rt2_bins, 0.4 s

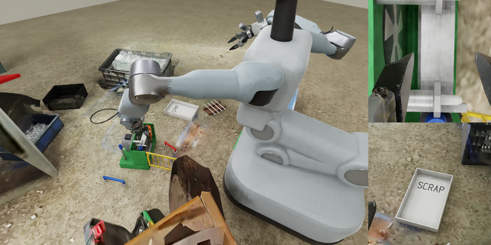R 303 -437 543, 74 33 -58, 42 -91 1, 101. L 537 229 221, 15 -31 -94, -91 -42 0, 45. Camera -36 773 1090, 34 -62 -71, -88 -48 0

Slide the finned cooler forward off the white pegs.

0 128 128 128 128 128 128 0 131 129 123 128 128 127 142
